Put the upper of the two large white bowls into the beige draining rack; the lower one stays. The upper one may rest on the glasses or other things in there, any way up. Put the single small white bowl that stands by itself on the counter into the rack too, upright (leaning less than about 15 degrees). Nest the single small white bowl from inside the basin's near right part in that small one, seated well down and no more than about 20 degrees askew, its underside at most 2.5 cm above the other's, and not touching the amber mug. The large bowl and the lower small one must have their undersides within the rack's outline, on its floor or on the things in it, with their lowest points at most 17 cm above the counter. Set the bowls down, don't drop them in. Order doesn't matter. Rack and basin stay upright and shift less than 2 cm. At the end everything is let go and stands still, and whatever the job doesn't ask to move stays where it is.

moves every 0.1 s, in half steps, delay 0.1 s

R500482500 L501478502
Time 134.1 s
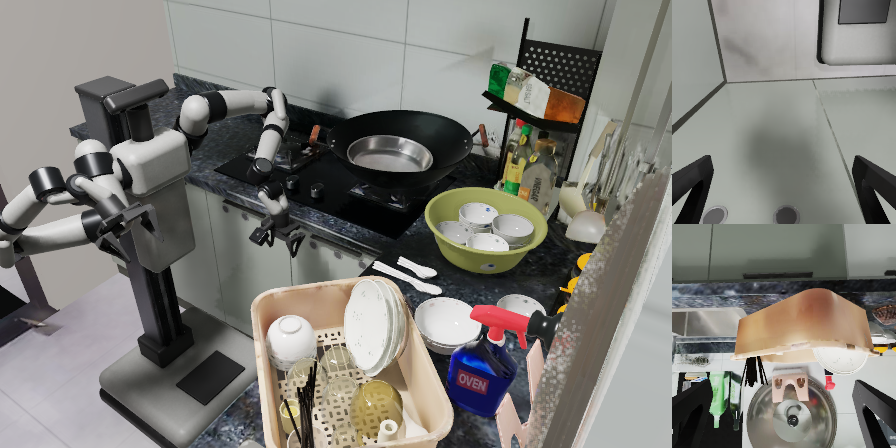C535 R395687498563563456559498581089e299699522 L462749578501600497421503561089e452662657

R500464500 L504452499
R499440496 L508420501
R500430497 L512400499e467424512
R502420499e533464451 L511390502e458418514
R502420499e538462450 L516384501
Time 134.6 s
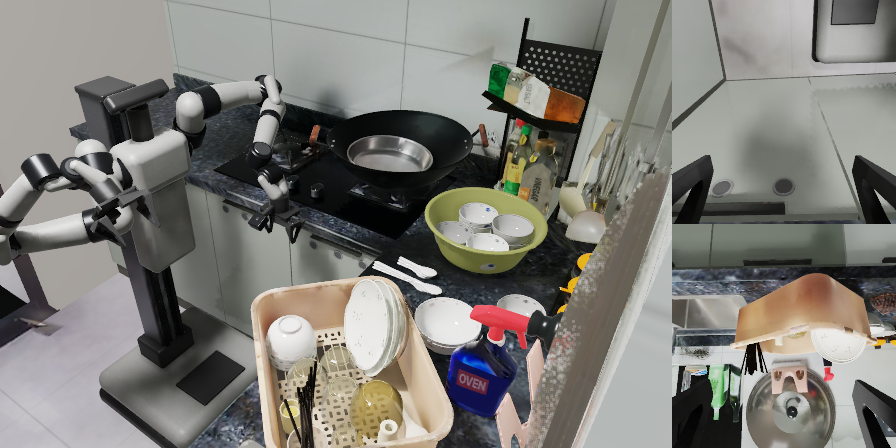C535 R395674498563565456558498581089e303692516 L462732580499600497421501561089e447652660

R502408496 L519382506
R502410499 L514386509
R503418500 L517392517
R507436500503498498500 L524394522e451422518
R502464493505502506500 L516430515e472422506
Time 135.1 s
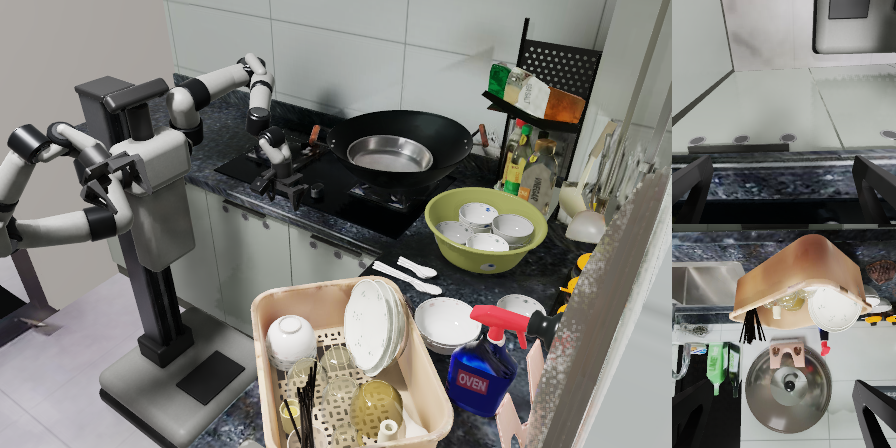C535 R395655498566561456557498582089e308682509 L466709583500600497421502562089e438640665

R496440495 L525418517496498491500
R498428494500502497500 L530402520495502489500
R498444497500504503500 L528426521496498491500
R496442498 L531428529496498491500
R495434496 L540416538495500489500
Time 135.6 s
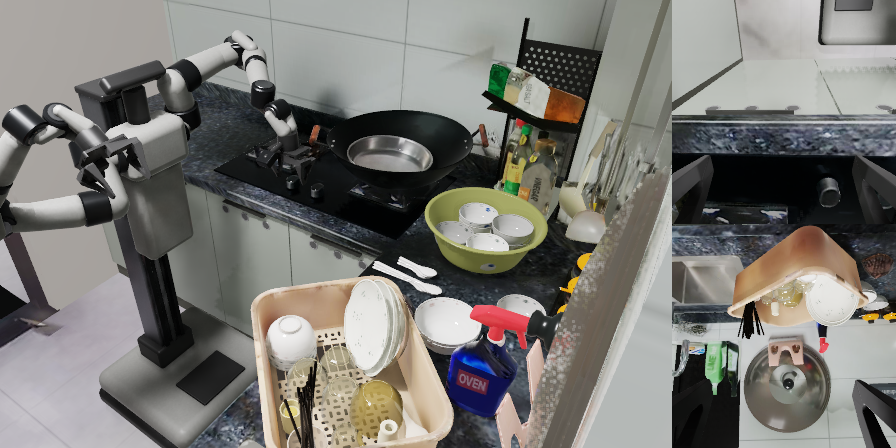C535 R396644498565563457557498582089e309669509 L472691588504600494421507561089e429623670

R494426495 L554410553493496488500
R495428496 L556412553493496488500
R495438496 L545426541495498489500
R495448496 L538438532497498490500
R495466496 L521460515498500494500
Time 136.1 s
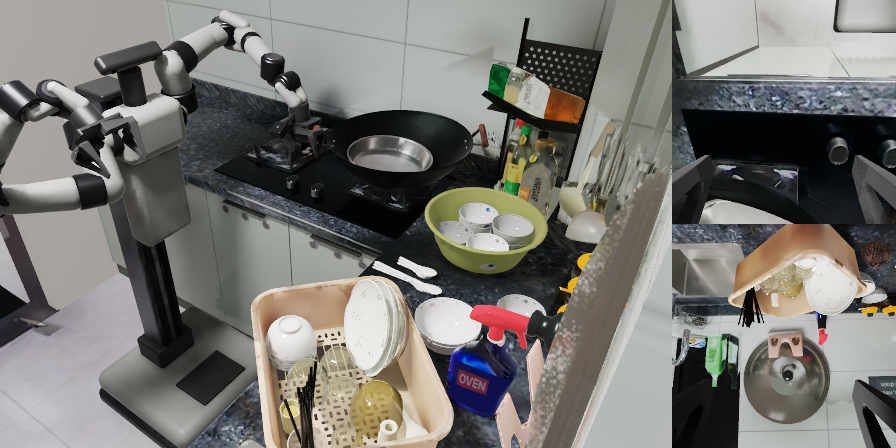C535 R396632498564563457557498582089e309658509 L483675600512599490421516559089e422611675

R496482495 L508480504
R495492494 L502494499
R496496495
R496496495
R496496495
R495496496
